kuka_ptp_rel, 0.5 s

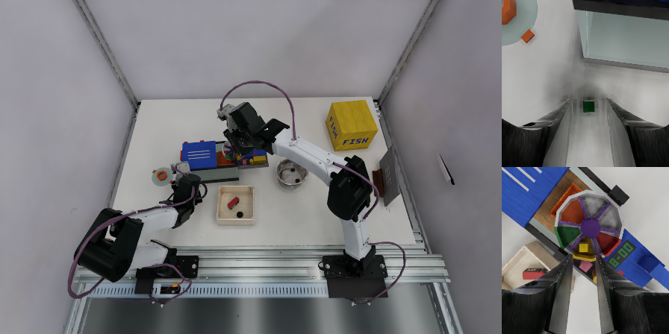R joints 46 116 106 -37 1 0, 364 75 185, 48 48 -73, 72 -70 1, 23. L joints -23 74 15 12 -28 -26, 270 262 22, 75 18 -64, 24 -97 2, 34. Camera -177 15 966, 51 2 -86, 0 -100 -2

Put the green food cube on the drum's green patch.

R: PTP_REL {A1 0.28, A2 -1.52, A3 0.52, A4 -2.40, A5 0.51, A6 0.31}
R: GRIP(23.5)
L: PTP_REL {A1 0.06, A2 -0.04, A3 -0.05, A4 0.13, A5 0.09, A6 0.17}
L: GRIP(0.0)
